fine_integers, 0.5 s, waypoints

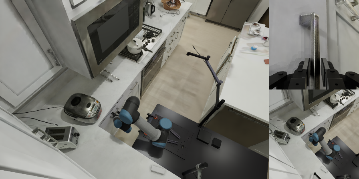R 548 71 -149, 54 -48 -70, -79 2 -62, 16. Camera -21 605 1434, 29 -49 -82, -86 -50 0
54816,7083,-14917,-17742,21491,-11675,1603

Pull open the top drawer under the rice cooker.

42174,7349,-14930,-17788,21500,-11701,1596
